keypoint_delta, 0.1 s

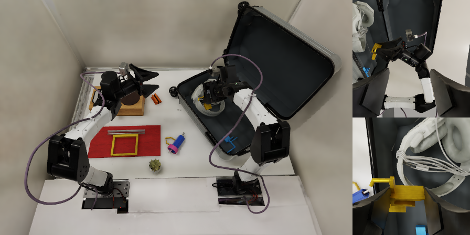R 176 776 581, -38 75 54, 89 13 44, 52. L -80 620 559, 78 5 63, 3 -100 5, 69. Camera 950, 1 86 52, 100 -2 0

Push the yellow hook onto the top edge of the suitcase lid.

R470478507525462558456462514 L500485499501494492505485500
